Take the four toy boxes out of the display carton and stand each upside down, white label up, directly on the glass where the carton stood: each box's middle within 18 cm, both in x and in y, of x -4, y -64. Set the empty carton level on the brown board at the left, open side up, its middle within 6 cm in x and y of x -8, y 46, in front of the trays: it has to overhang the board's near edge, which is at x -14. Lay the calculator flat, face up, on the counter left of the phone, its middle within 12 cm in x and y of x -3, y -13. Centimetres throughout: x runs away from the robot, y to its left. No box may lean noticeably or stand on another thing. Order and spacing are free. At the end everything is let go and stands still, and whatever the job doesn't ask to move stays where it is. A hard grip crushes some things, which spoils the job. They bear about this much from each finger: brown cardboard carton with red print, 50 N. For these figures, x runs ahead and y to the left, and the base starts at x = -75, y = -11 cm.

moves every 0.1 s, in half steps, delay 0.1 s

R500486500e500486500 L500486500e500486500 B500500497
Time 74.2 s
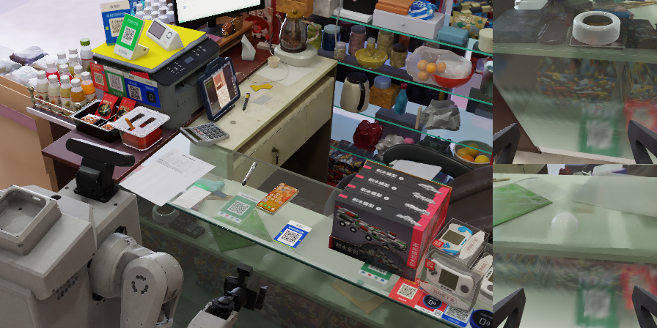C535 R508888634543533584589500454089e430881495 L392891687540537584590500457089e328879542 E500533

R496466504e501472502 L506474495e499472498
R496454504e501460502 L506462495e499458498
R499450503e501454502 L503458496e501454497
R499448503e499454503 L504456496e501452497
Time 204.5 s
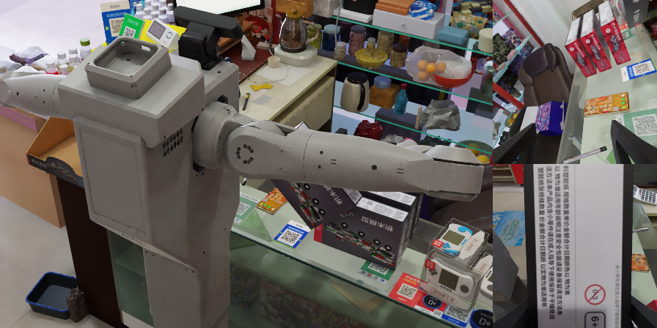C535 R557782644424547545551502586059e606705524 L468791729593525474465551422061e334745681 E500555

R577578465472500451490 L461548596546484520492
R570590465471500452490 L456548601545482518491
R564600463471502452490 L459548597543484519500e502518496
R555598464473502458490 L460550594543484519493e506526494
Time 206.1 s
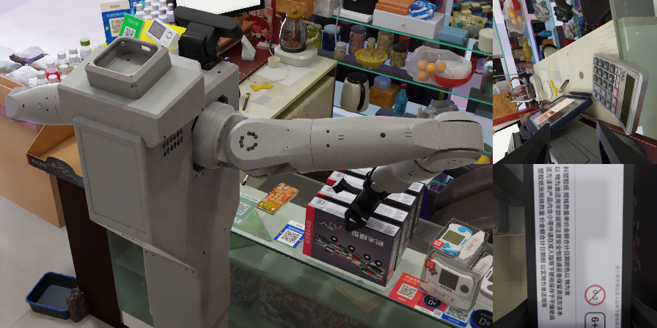C535 R579824631469593518552501585059e611698544 L446822785566551555458586471038e341759679 E500555

R512514500500500496514 L492596518517466509500
R514512497500500496510e501486518 L494588517514468508500e547582478
R513510495500500496509e500482521 L495572515511474507500
R514512492497498495500 L497564506508480507500
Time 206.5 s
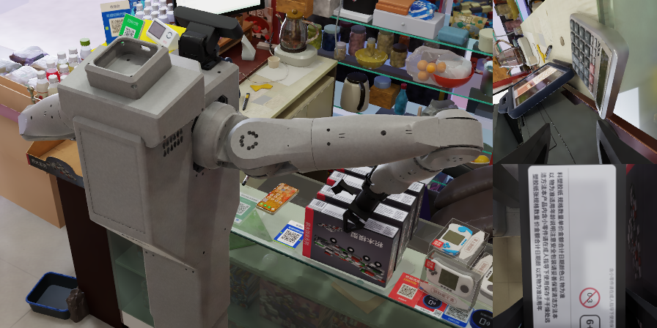C535 R579825632469593518552501585067e612698546 L443841791545547576459586471038e349773676 E500555

R516500496 L499540505506486503500
R515496494 L494526506504490502500
R516474496 L499512503
R515462494 L499504503
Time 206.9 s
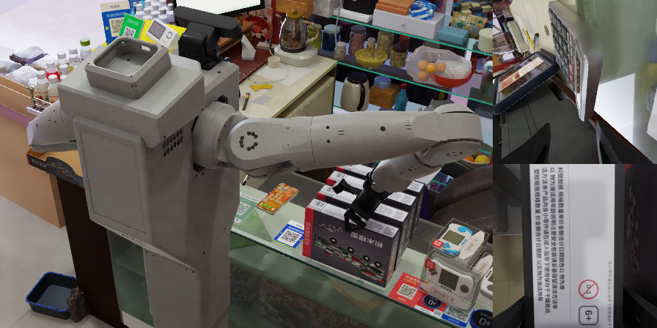C535 R580823631469593518552501585067e611695546 L443847791538546580459586470038e353779674 E500555

R517438497
R519434501
R518444499e486462476 L498504501
R517444497e484460477
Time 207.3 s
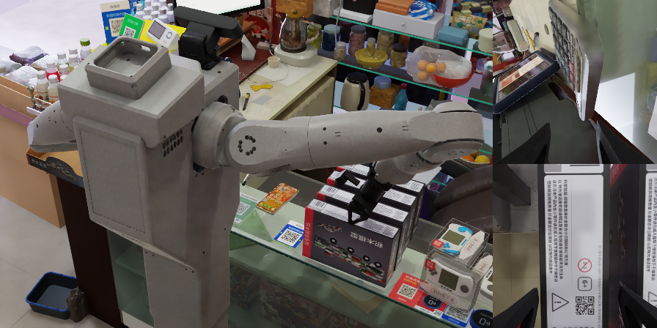C535 R581814631469593518552501586067e610690541 L443846791538545580459587470038e353779674 E500555

R516452500
R519448501
R517460497
R516460496
